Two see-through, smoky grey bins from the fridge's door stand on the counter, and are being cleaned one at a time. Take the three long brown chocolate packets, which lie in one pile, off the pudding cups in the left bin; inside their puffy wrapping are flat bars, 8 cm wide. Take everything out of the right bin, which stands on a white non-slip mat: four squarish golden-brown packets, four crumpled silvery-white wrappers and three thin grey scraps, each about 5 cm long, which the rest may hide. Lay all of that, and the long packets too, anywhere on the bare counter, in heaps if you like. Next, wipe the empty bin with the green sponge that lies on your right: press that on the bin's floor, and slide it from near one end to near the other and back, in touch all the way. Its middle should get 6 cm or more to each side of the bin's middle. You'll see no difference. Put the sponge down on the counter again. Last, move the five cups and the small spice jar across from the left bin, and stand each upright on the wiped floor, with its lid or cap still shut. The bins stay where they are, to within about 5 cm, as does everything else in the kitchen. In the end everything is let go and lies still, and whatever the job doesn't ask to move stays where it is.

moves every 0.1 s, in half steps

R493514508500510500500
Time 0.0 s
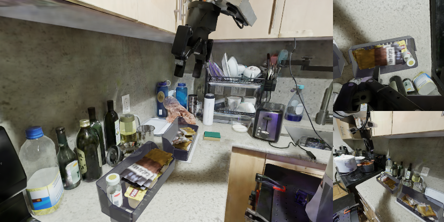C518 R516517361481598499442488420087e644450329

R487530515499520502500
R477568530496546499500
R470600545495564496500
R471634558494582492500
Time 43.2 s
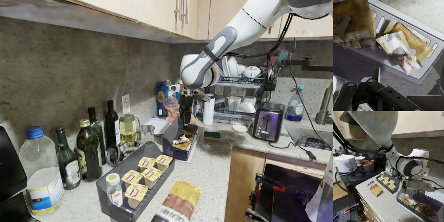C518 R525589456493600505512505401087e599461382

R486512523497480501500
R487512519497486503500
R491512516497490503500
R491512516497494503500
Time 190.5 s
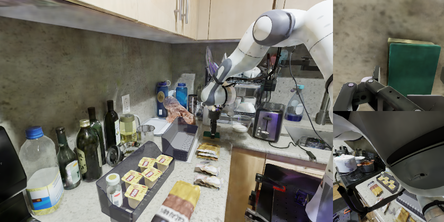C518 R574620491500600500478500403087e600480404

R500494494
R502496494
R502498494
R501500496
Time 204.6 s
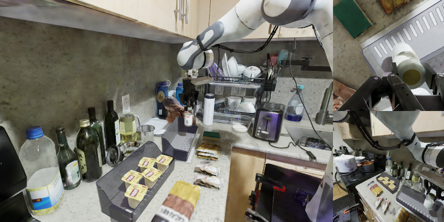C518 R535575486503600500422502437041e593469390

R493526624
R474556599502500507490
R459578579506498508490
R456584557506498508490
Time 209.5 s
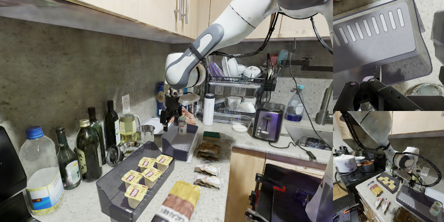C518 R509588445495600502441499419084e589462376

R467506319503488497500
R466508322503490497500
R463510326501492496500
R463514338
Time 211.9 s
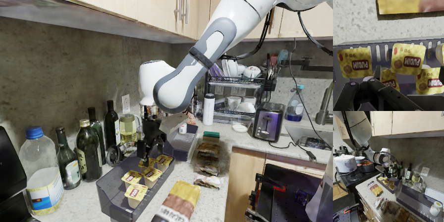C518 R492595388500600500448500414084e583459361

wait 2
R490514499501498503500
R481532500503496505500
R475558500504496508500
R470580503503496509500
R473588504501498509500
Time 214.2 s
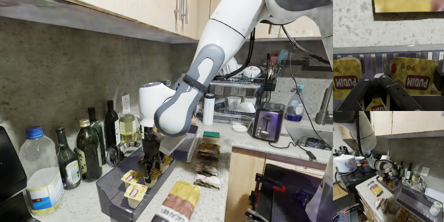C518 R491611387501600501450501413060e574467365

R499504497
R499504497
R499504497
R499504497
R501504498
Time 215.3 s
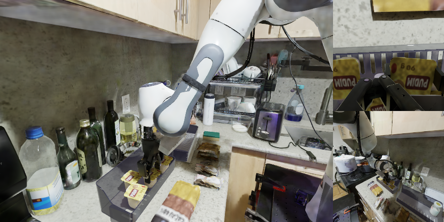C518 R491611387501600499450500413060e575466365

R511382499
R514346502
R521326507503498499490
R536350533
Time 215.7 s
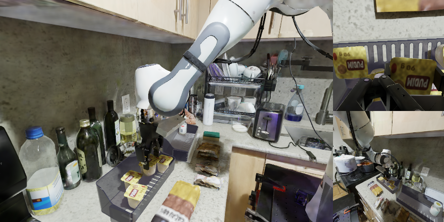C518 R490595388503600499450500414060e582461363

R546380557
R566424595503496503490
R579456625503496505490
R597476639503492505490
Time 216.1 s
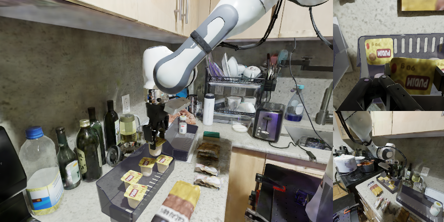C518 R497584402502600499451500413060e589457362

R607482641503488505490
R614482634503482505490
R614478626504476506490
R611478625504474506490
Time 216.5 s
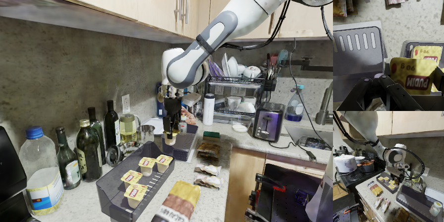C518 R513585424503600498459499409060e594456367

R606476627504476506490
R584478635504480506490
R564480645504484506490
R531482655503490503490
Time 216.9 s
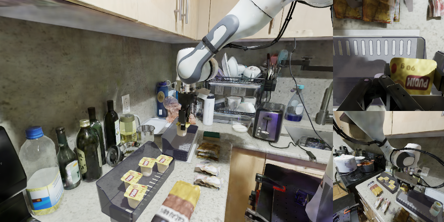C518 R526584444501600499467499405060e597457372

R510488663502494501490
R491502655
R481514647
R469542618503498503490
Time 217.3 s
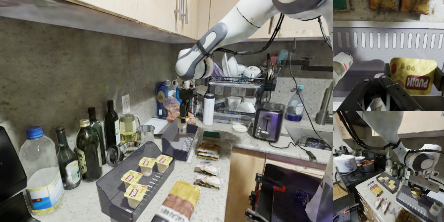C518 R527585465501600499469499405060e593464383

R462566597507498504490
R458584570509498505490
R455590555511498506490
R460582539511500506490
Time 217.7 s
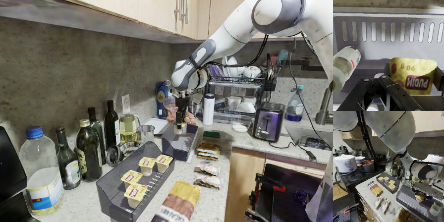C518 R523599474500600500469500405060e587474392

R465570529509500505490
R472550520507500504490
R476536515506500502490
R483520513
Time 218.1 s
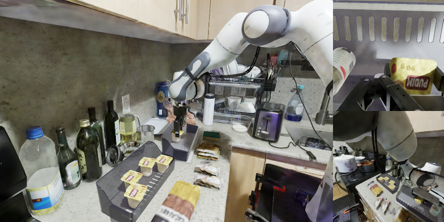C518 R521610475500600499469499405060e583481396

R486510510506500502490
R492502506504500499490
R495502503
R496502501503500499490
R497504501
R498504499
hold
R498504499
R498504499
R498504499501500498514
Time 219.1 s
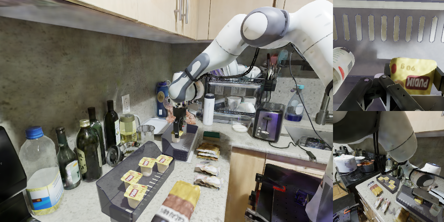C518 R521611475500600499469499405060e583482396

R498504499501500498513
R498504499501500498513
R497500501503500499507
R496490505
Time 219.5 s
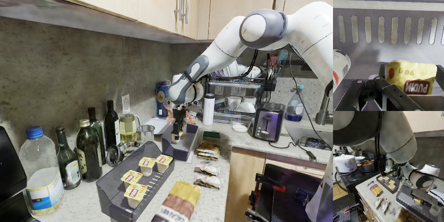C518 R521613474500600499470499405073e582483397

R498484508
R500484506
R503488503
R504492499
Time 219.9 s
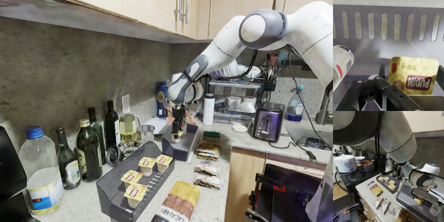C518 R520612475500600500470500405073e582483396

R505494497
R504496495
R504496495
R504498493
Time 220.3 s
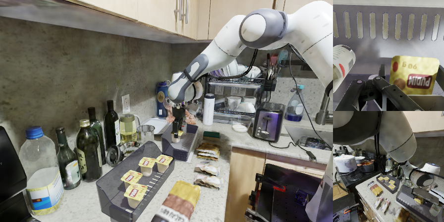C518 R520611476500600500470500405073e582482396

R504500493
R504500495
hold
hold
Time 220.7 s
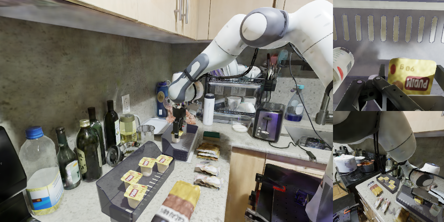C518 R521611475501600500469500405073e582482396

hold
hold
hold
R500482500
R503462497
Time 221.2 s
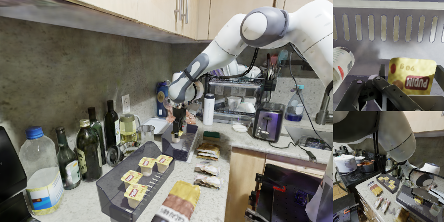C518 R521610475500600500469501405073e583481395

R520426492498500499500
R537396483
R547388461
R549390440495502496500
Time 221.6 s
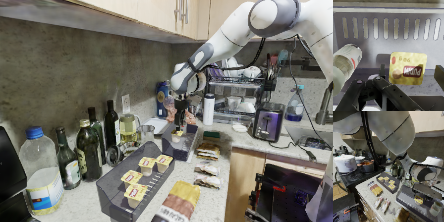C518 R523598474499600502468501405073e586474391

R517420404498504499500
R486448377500506500500
R451474347501508503500
R431490332503510503500
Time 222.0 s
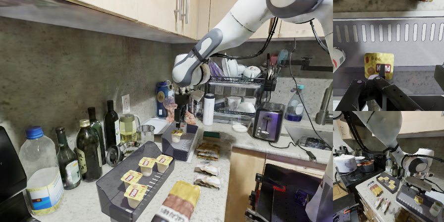C518 R520589458499600501465501406073e590464381

R427498326501510503500
R432500328502510501500
R438502336502510501500
R442502344503510499500
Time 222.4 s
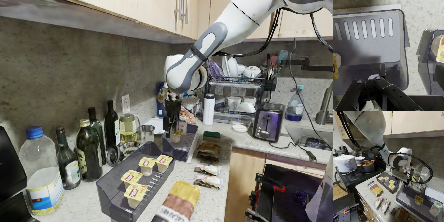C518 R509590434497600501460500408073e589460372

R451508368503506499500
R457510389503504499500
R471512423
R481512448501500498500
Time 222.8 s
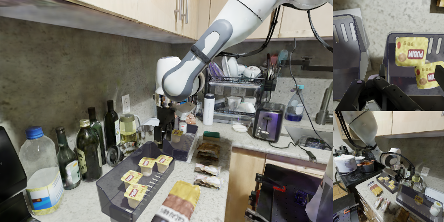C518 R502592413498600500456499410073e588458366

R493510470499500496500
R500510481500500494500
R501506492500498494500
R499504496
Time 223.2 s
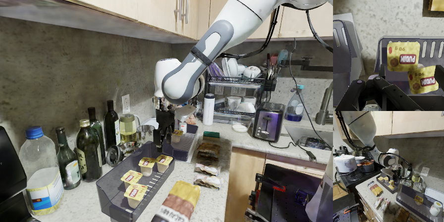C518 R502594409499600500455499411073e587458365

hold
hold
hold
hold
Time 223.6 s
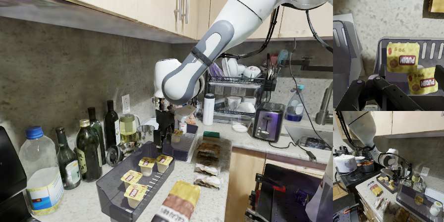C518 R502594409499600500456500410073e587458365

R495500503
R494500504
R496500507
R496502507
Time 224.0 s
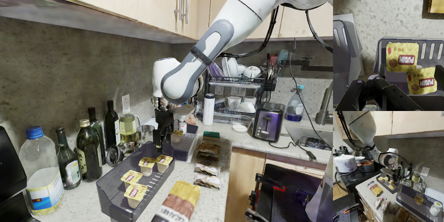C518 R502593409501600500457501410073e587459365

R498504506
R497504501
hold
hold
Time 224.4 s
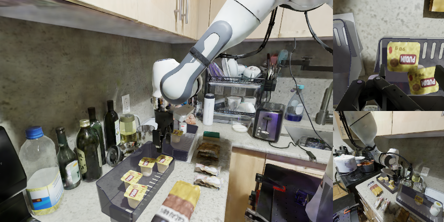C518 R501594409501600500457500410073e586459366

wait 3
R496512505501496503500
R491528510503494505500
R485550514504492508500
R480570517505490510500
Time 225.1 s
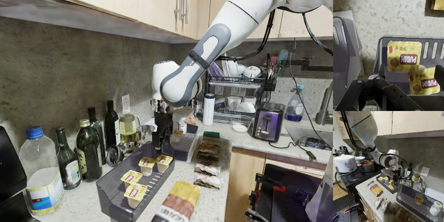C518 R500597410500600501458501409073e585460367

R485574514504490508500
R491570510502492507500
R496552507501494504500
R498538506501494503500
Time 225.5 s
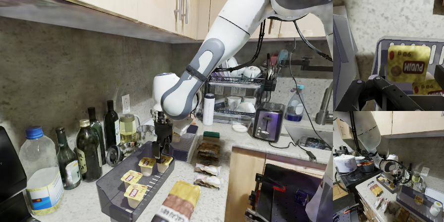C518 R500607410499600501459500409073e580464370

R503522503500494500500
R506514502500494500500
R506508502
R506504502500494500500
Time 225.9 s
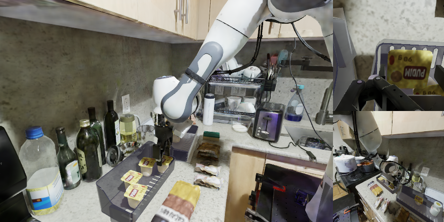C518 R501609409500600500459500409073e579465371

R506504502
R506502502
R506502502
R506502502
R503502497
R501502492
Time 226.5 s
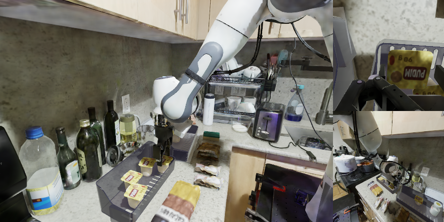C518 R501609409500600500461500408073e579465371

R499502489
R497502484
R496506486
R494510487
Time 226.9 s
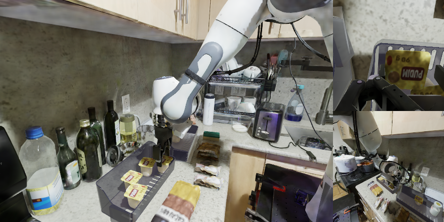C518 R501609408500600500461500408073e579466371

R494516492
R494518494
R494516494
R493512496
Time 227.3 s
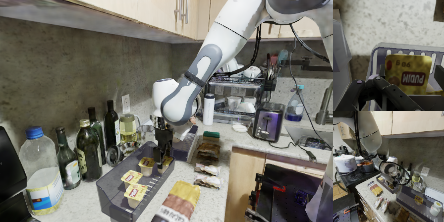C518 R501611408501600499462500408073e578466371

R492506498
R492504498
R492502498501500503460
R492502498501500503460
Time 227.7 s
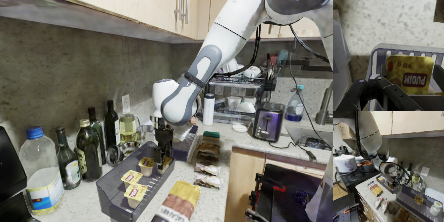C518 R501612407501600499462500408065e578467371

R492502498501500503460
R492502498501500503460
R492502498501500503460
R494502498501502503460
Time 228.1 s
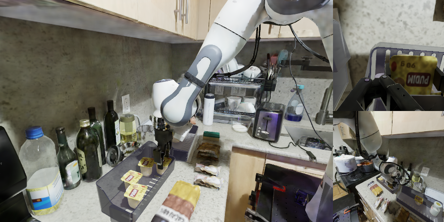C518 R501612407501600500462500408060e578467371

R496502499
hold
hold
hold
hold
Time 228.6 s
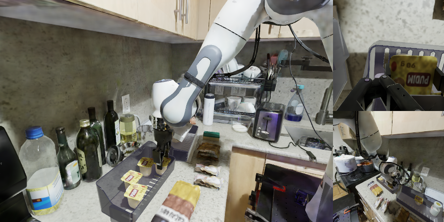C518 R500612407500600500462500407060e578467371

hold
hold
hold
hold
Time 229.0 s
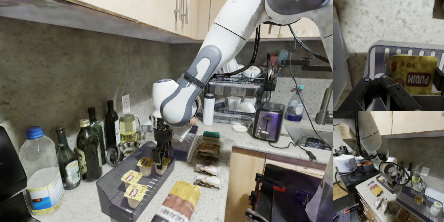C518 R500612407500600500461500408060e577467371

R503502499
R503502499
R503502499
R503484497
R502464492
R504420489499498496490
R506376487
R511340491497498495490
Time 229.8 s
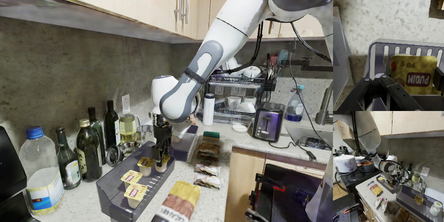C518 R500606407501600500461500408060e580464369

R516322497
R528348530
R539382559499494497490
R555426607499490497490
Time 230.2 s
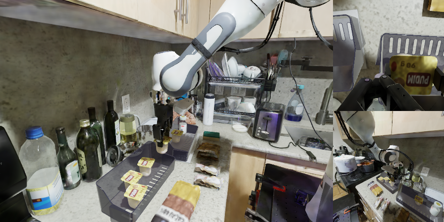C518 R502587412500600501460501408060e589457364

R566458640497488497490
R568474657497486497490
R566480663496486499490
R554490650496486499490
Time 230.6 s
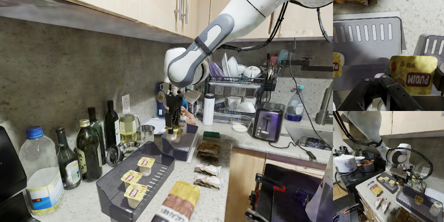C518 R513584435500600502462502407060e592458369

R544500636494486498490
R513528607498488499490
R488552587501490503490
R466578558503490505490
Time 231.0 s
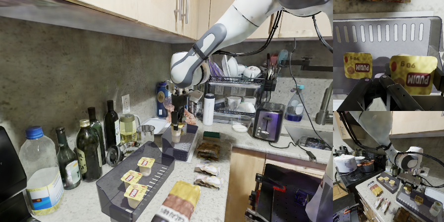C518 R517589451500600503464502407060e589462377

R455594542502492507490
R458590531501492504490
R463580524499492504490
R467560517499492502490
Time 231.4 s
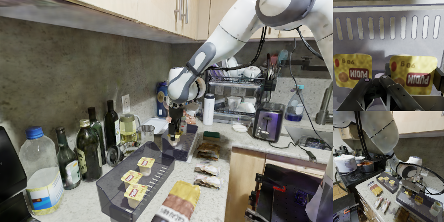C518 R514605454499600504465503406060e583470383

R471546512497492501490
R479528508497494501490
R484516505496494501490
R489504501496494501490
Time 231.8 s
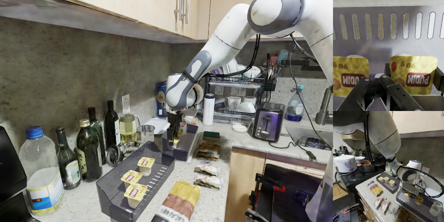C518 R513611454499600503465503406060e580474386

R496504494492494498490
R496504492492494498490
R498504493492494498490
R499504491492494498490
R499504491492494498490
R499504491492494498490
R499504491492494498490
R499504491492494498514
R499504491492494498512
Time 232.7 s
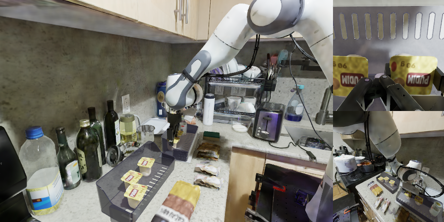C518 R513611454500600502467502406063e580474386

R500504494494496498512
R498500499496498499506
R496492505
R496486507
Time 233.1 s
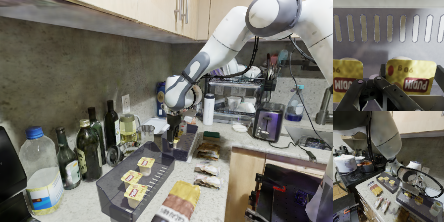C518 R513613453501600500468500405072e579476387

R498488506
R499492502
R503494499
R503496497
R503496497
R503496497
R503496497
R503496497
R503496497
R503498497
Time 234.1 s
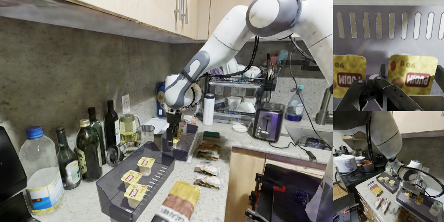C518 R512611454500600500468500405072e580475387

R503498497
R503500497
R503500497
hold
hold
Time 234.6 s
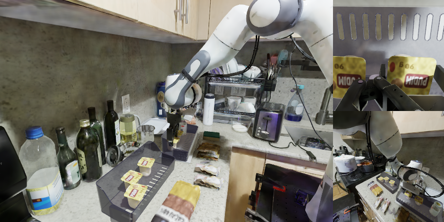C518 R513611453501600500468500405072e580475387

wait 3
R503482499
R505462497
R520428492
R537400485
